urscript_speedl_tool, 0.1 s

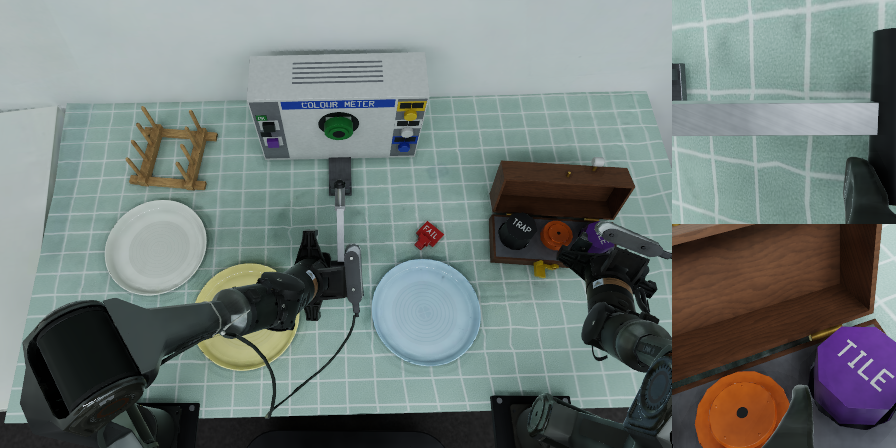R 423 779 275, 37 58 72, 89 0 -45, 61. L -39 818 259, 23 84 49, 1 50 -87, 18. Camera 858, -2 92 38, 100 2 0

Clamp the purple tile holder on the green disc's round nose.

speedl(in_tool([0.000, 0.000, 0.000, 0.00, 0.00, 0.00]), a=5) # right
rq_move(96) # right
speedl(in_tool([0.000, 0.000, 0.000, 0.00, 0.00, 0.00]), a=5) # left
rq_move(255) # left
